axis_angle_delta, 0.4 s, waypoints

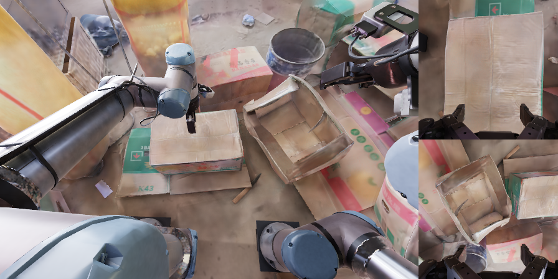R 375 -297 622, 48 3 -87, -3 100 2, 88. L 437 90 328, -8 -1 -100, 99 11 -8, 88. Camera 72 -2 938, 43 3 -90, 3 -100 -2

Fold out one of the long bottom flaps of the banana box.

left position: -2.2 -0.2 -4.4; rotation: -0.10 0.99 0.00 17.0
